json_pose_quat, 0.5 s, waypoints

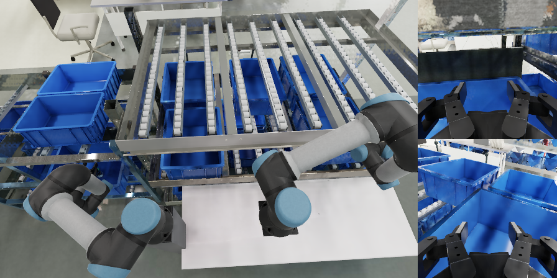R 506 -737 389, 83 31 -47, 39 -92 8, 56. L 409 732 229, 96 -9 -27, -10 -100 0, 56. Camera -145 21 1511, 47 -1 -88, -5 -100 -2
{"right": {"position": [0.506, -0.737, 0.389], "rotation": [0.068, -0.836, -0.192, -0.509], "gripper": 0.056}, "left": {"position": [0.409, 0.732, 0.229], "rotation": [0.028, 0.797, -0.040, 0.602], "gripper": 0.056}}

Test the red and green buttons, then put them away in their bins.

{"done": true}
